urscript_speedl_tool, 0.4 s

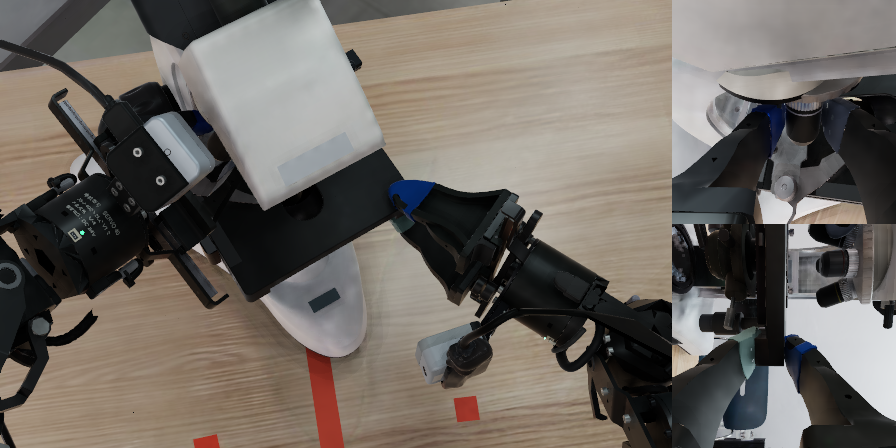R 44 651 296, -82 0 57, 0 -100 0, 17. L -72 594 316, 65 31 70, 61 33 -72, 23. Camera 824, 0 92 39, 100 0 0

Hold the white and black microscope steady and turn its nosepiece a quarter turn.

speedl(in_tool([0.000, 0.000, 0.000, 0.00, 0.00, 0.00]), a=5) # right
rq_move(255) # right
speedl(in_tool([-0.002, -0.012, 0.000, -0.30, -0.01, 0.15]), a=5) # left
rq_move(255) # left
